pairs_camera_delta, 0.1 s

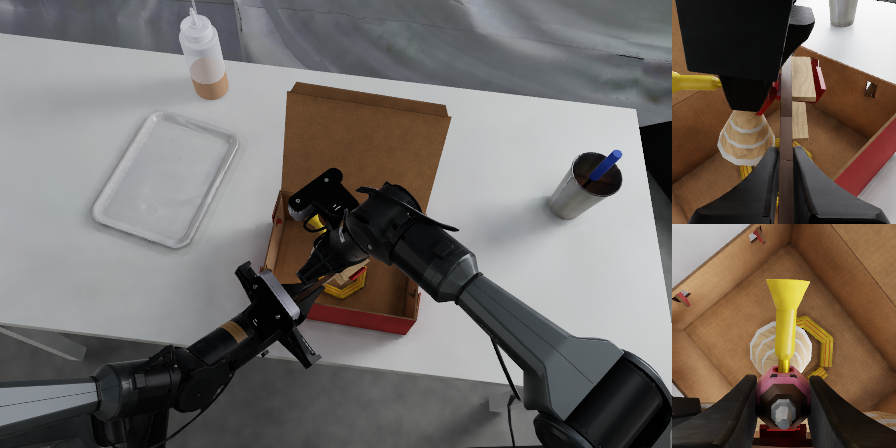R 1 33 737, -22 17 96, 76 -59 28, 28. L -34 94 733, 65 -39 65, 61 78 -15, 7. Camera 851, 5 -41 -91

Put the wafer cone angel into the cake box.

R: position x=+0 y=+0 z=+0 grip=-28 | L: position x=+2 y=-4 z=-3 rotation rx=-0.7 ry=+1.3 rz=-1.7 grip=-7
